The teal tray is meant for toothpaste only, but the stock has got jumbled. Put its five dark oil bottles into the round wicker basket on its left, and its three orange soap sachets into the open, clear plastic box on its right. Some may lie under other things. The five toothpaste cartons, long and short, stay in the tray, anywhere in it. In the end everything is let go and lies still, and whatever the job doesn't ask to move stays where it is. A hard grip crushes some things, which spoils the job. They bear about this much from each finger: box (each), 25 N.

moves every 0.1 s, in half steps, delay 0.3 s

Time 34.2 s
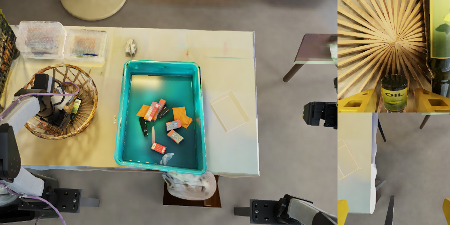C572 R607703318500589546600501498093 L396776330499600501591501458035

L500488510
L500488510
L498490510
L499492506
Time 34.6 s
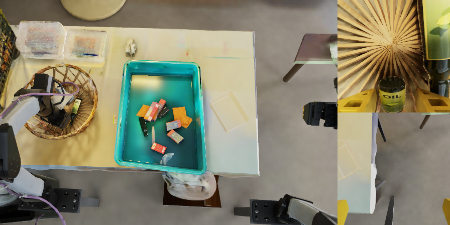C572 R607703318500589546600501498093 L396776330501600502590500457035

L499492504
L499494504
L499496504
hold
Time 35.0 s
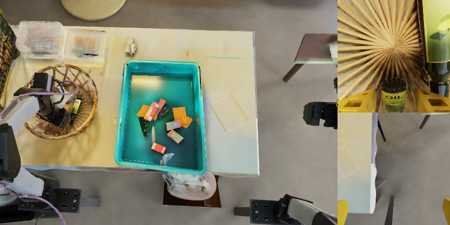C572 R607703318500589546600501498093 L396775331501600503590500457035

hold
hold
L498468498
L498436498
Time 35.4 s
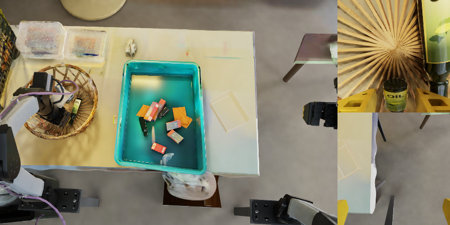C572 R607703318500589546600501498093 L396774332501600504590501457035

L503394496
L507374483
L528380469487500502500
L549396456482498501500
L568432452478498500500
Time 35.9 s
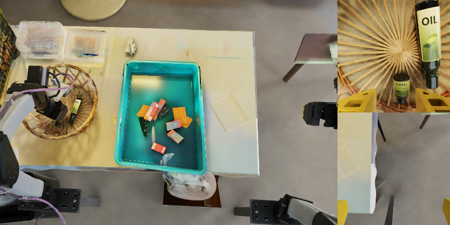C572 R607703318500589546600501498093 L396759338501599513590505458035

L574456453475494501500
L577480458477492502500
L580492466479490502500
L582506475481490505500
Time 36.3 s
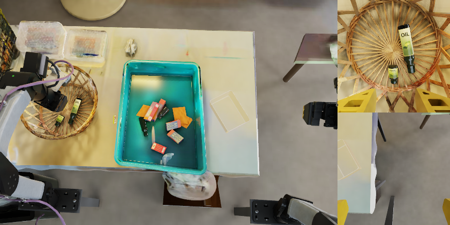C572 R607703318500589546600501498093 L404744338502599514589504455035

L581518481481488505500
L580524485482488507500
L578524486484488507500
L580522489484488507500
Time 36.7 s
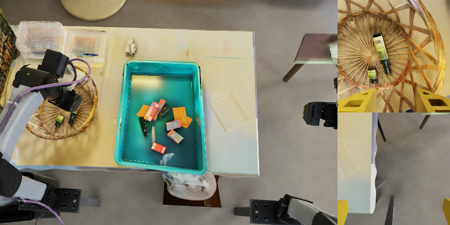C572 R607703318500589546600501498093 L419738336505599513589502454035

L580524489486488508500
L578526488486488510500
L578528486486488510500
L578528488486488512500
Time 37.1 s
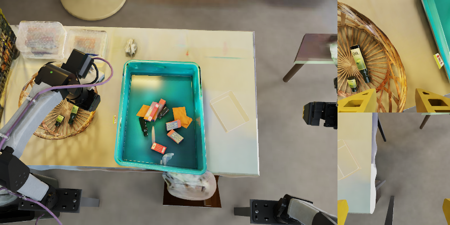C572 R607703318500589546600501498093 L434738336507599511589499454035

L576530488488488512500
L574532486488490512505
L572534485487490514505
L574536488489490514500
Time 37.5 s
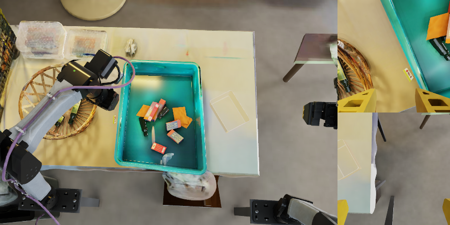C572 R607703318500589546600501498093 L449737337509599511589497455035

L574540488489490516500
L570550487489490516500
L565558488488490518500
L535556488488490518500
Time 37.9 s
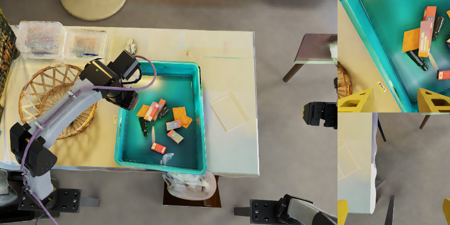C572 R607703318500589546600501498093 L464737337510599511590495456039

L526564491490492519500
L518568491490492519500
L523570496493494517500
L518566493493496517500
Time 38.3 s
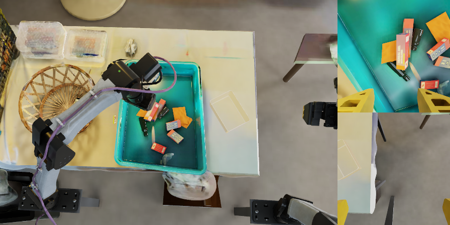C572 R607703318500589546600501498093 L476740337511599510590495457039

L509564494493496517500
L504560499495496515500
L502560500495496513500
L502562500495496513500
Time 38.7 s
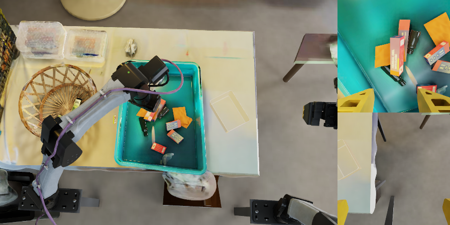C572 R607703318500589546600501498093 L480745337509599507591495458039

L502564498495496513500
L504568501497496514500
L504572501497496514500
L502572498495496513500
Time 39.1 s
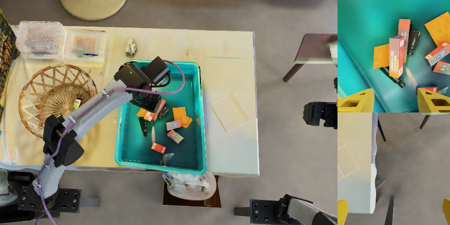C572 R607703318500589546600501498093 L481746337508599507591496458039

L501570496495498515500
L499566494495498515500
L497562493495498515500
L497558493495498515500
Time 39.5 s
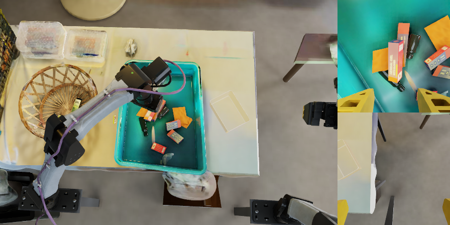C572 R607703318500589546600501498093 L482748338509599508591495459039

L495558493495498515500
L495558493495498515500
L495552493495498513500
L495532495497498507500
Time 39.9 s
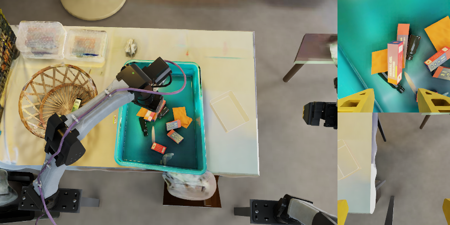C572 R607703318500589546600501498093 L482749338508599508591496459039

L498510500
hold
L500496502
L500496500
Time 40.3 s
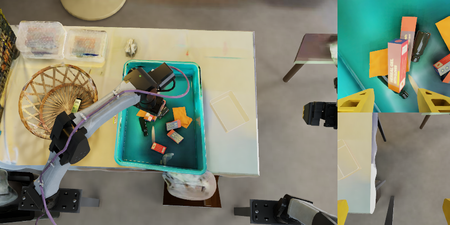C572 R607703318500589546600501498093 L481756337502600505591500459039

L498496500
L498496500
L498496500
L498496500
L498496500
L500496500
L500494500
L502494500
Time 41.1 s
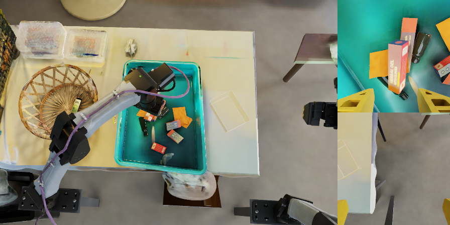C572 R607703318500589546600501498093 L481757337502600505591501459039

L502494500
L502494500
L502494500
L502494500
L502494500
L502500500
L504506501
L504508499
L503514496
L501518496500502500500
L501516496
L504514499500504500500
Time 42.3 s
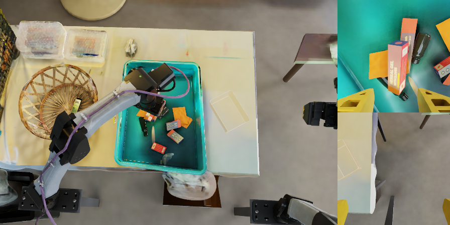C572 R607703318500589546600501498093 L481757337502600505591500459039

L504514499
L505514497
L503520496
L503524496
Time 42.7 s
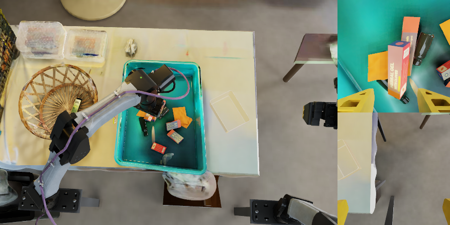C572 R607703318500589546600501498093 L481759337502600505591501459039

L503524496
L503526496
L503528496
L503528496
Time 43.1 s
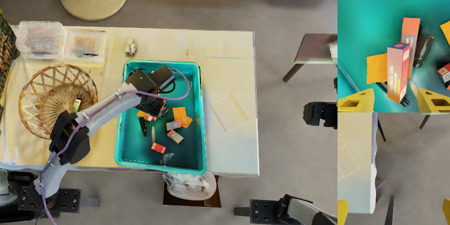C572 R607703318500589546600501498093 L481761337502600505591500459039

L503526496
L503530496
L501530496
L503530496
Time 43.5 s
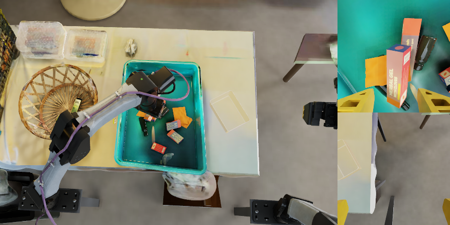C572 R607703318500589546600501498093 L482762337502600506591500459039

L503532496
L501534496
L503536496
L504536499
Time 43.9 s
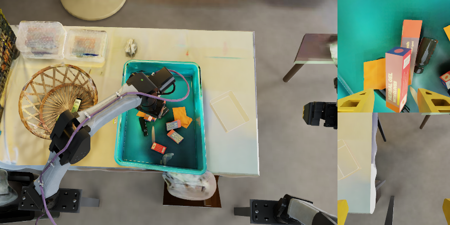C572 R607703318500589546600501498093 L482764337503600506591500459039

L504536499
L500536498497504504500
L499536496497504506500
L497538493495504505500
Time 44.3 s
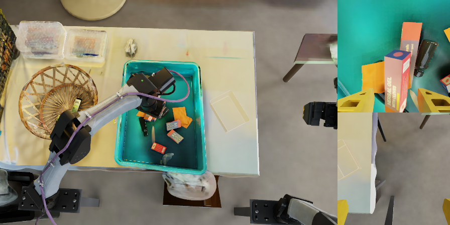C572 R607703318500589546600501498093 L482765338503600507591500459039

L497536493495504505500
L497536493495504505500
L497532493495504505500
L499522496497504504500
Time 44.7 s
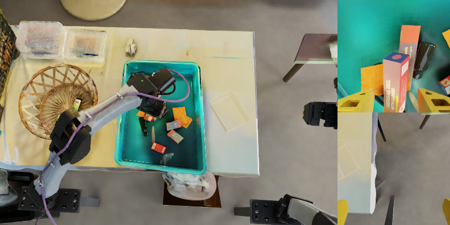C572 R607703318500589546600501498093 L483765338504600507591499459039

L501508496
hold
L502496498
L500496498
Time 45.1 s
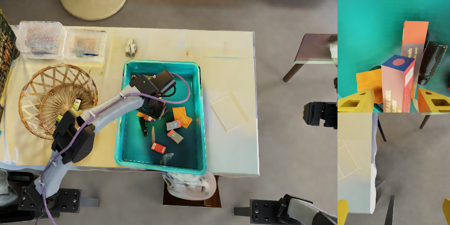C572 R607703318500589546600501498093 L482770337502600505591501458039

L500496500
L500496500
L500496500
L500494500
L500496500
L500496500
L500496500
L500496500
L500496500
L500496500
L500496500
L500496500
L500496500
L500496500
L500496500500500500495
L500496500500500500495
L500496502500500500495
L502496502500500498495
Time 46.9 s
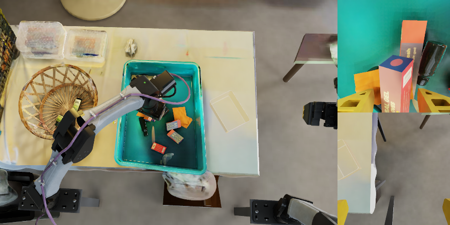C572 R607703318500589546600501498093 L482770337502600505590501457039

L502496502500500498495
L502496502500500498495
L502496502
L502496502
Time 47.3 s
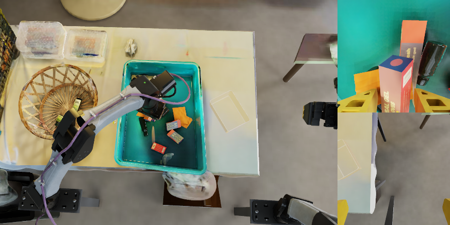C572 R607703318500589546600501498093 L482770337502600505590501457031

L502496502
L502496502
L502496502
L502496502502500500495
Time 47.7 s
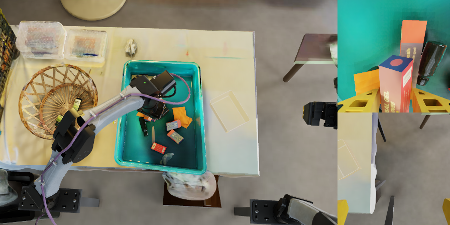C572 R607703318500589546600501498093 L482770337502600505590501457028

L502496502502500500495
L502496502502500500495
L502496502500500498495
L502496502
L502496502
L502496502502500500508
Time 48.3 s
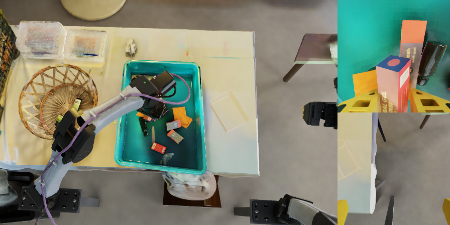C572 R607703318500589546600501498093 L482770337502600505590501457024

hold
L502496502
hold
hold
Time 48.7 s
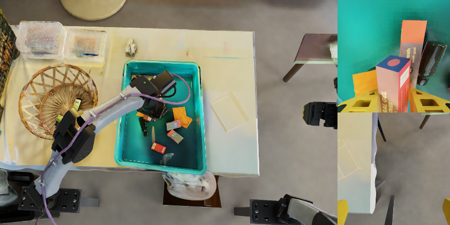C572 R607703318500589546600501498093 L482770337502600505590501457023

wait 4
L497476493
L494450487
L485444459
L474442432
L462462409
L457488402495496505500
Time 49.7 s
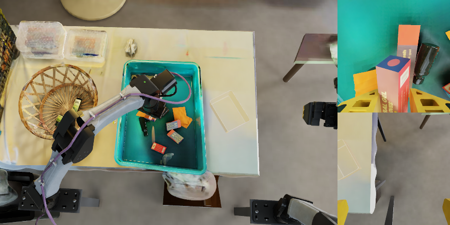C572 R607703318500589546600501498093 L483767338503600507590500457023

L459510407495494507500
L463518414497492504500
L472520421500492500500
L474522424502492498500
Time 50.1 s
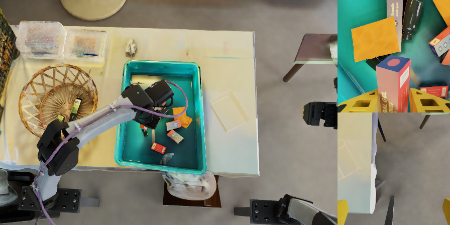C572 R607703318500589546600501498093 L478759322502600505589501454023

L485518452503492496500
L490534470502490498500
L493546482502490498500
L487554481500492500500
